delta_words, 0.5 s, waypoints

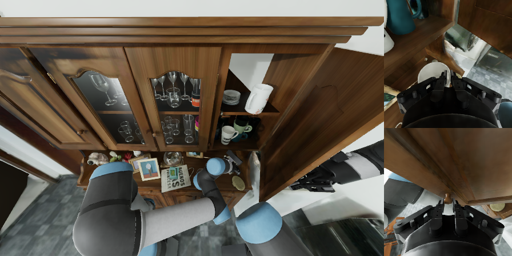R 383 427 166, -75 66 -6, 38 50 78, 20. L 284 651 368, 62 68 39, 53 0 -85, 9. Camera 960, 0 66 75, 100 0 0

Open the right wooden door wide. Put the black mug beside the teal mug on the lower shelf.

R right 70 up 1 near 15 ccw 13 close 20 L right 5 up 147 near 3 cw 8 close 9
